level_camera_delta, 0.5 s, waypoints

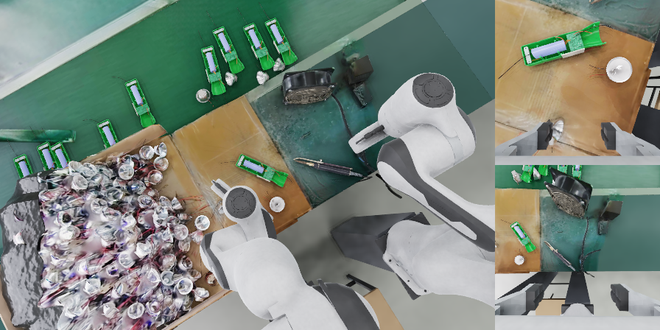R 320 951 226, 1 100 -3, 86 0 50, 78. L -28 1167 52, -2 100 1, 76 2 -65, 57. Camera 1248, -1 99 15, 100 1 0

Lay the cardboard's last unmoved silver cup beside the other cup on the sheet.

R500500500500500500501 L467507501499514498499
